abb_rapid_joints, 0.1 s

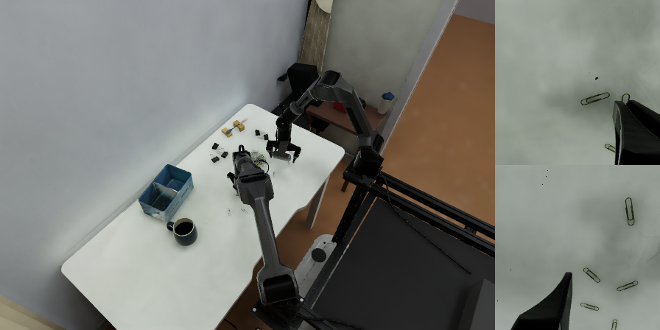R joints 6 129 -60 3 28 -105, 327 -265 55, -3 -1 -100, 95 30 -3, 98. L joints -40 153 -114 3 56 53, 363 -10 32, -2 3 -100, -99 10 3, 5. Camera -98 575 1120, 38 -51 -77, -80 -60 0
T_ROB_R: MoveAbsJ [5.7,129.4,-60.3,2.8,27.8,-105.1], vmax, fine, tool0;
T_ROB_R: g_MoveTo 97.8;
T_ROB_L: MoveAbsJ [-39.6,153.1,-114.4,3.0,56.4,53.2], vmax, fine, tool0;
T_ROB_L: g_MoveTo 5.4;

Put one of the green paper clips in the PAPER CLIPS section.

T_ROB_R: MoveAbsJ [16.3,132.2,-65.6,3.6,30.2,-100.1], vmax, fine, tool0;
T_ROB_R: g_MoveTo 98.2;
T_ROB_L: MoveAbsJ [-30.8,146.9,-112.1,2.8,58.1,57.8], vmax, fine, tool0;
T_ROB_L: g_MoveTo 0.0;
